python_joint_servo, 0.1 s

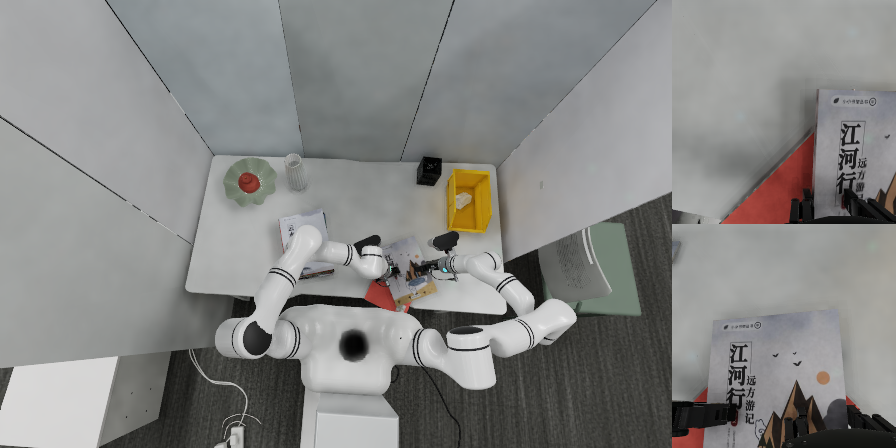R joints 16 71 -131 -91 -102 -49 179, 274 -260 54, 14 31 -94, 40 -89 -23, 43. L joints -87 -120 158 63 105 47 -294, 227 -138 53, 2 -29 -96, 39 -88 28, 32. Camera 16 49 1310, 30 1 -95, 6 -100 0
right.servo_j([0.279, 1.232, -2.280, -1.596, -1.787, -0.860, 3.119])
right.gripper.move(0.043)
left.servo_j([-1.523, -2.089, 2.758, 1.105, 1.835, 0.828, -5.139])
left.gripper.move(0.032)

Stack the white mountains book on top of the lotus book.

right.servo_j([0.273, 1.244, -2.280, -1.626, -1.766, -0.864, 3.124])
right.gripper.move(0.040)
left.servo_j([-1.530, -2.087, 2.742, 1.107, 1.854, 0.799, -5.148])
left.gripper.move(0.029)
